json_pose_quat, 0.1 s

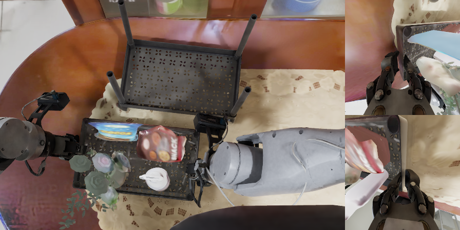R 281 1 42, 3 33 -94, -8 -94 -33, 8. L 331 278 38, 5 -46 -89, -9 -88 46, 10. Camera 189 54 1094, 21 1 -98, 2 -100 0
{"right": {"position": [0.281, 0.001, 0.042], "rotation": [0.166, -0.985, 0.041, -0.009], "gripper": 0.008}, "left": {"position": [0.331, 0.278, 0.038], "rotation": [0.237, 0.970, -0.039, 0.033], "gripper": 0.010}}

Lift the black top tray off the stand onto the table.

{"right": {"position": [0.278, 0.000, 0.032], "rotation": [0.162, -0.986, 0.039, -0.006], "gripper": 0.000}, "left": {"position": [0.333, 0.277, 0.031], "rotation": [0.238, 0.970, -0.038, 0.036], "gripper": 0.000}}
